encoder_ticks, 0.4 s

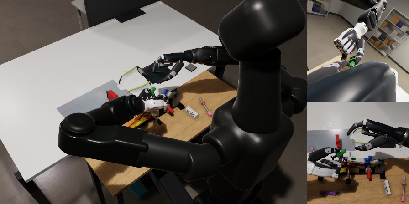R joints -63 -39 55 -7 31 0 5, 402 45 290, -43 88 -21, 70 47 54, 45, tips -31 78 171, -33 141 178, -33 99 117, -52 101 114, -69 103 109. L joints -96 66 -102 -35 138 -8 18, 392 89 239, 76 -65 -7, -41 -39 -82, 11, tips -7 93 171, -7 129 182, 6 98 122, 25 101 123, 44 103 122. Camera -267 552 1054, 55 -39 -74, -58 -81 0
1334,1604,2673,1965,2398,2048,2104,45,-31,78,171,-33,141,178,-33,99,117,-52,101,114,-69,103,109,956,2799,891,1645,3615,1957,2251,11,-7,93,171,-7,129,182,6,98,122,25,101,123,44,103,122

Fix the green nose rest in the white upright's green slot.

1366,1612,2686,1974,2369,2036,2083,44,-31,78,171,-33,140,178,-33,99,117,-52,101,114,-69,103,109,956,2799,891,1645,3615,1957,2251,0,-7,93,172,-7,130,182,6,98,122,25,101,123,44,103,122
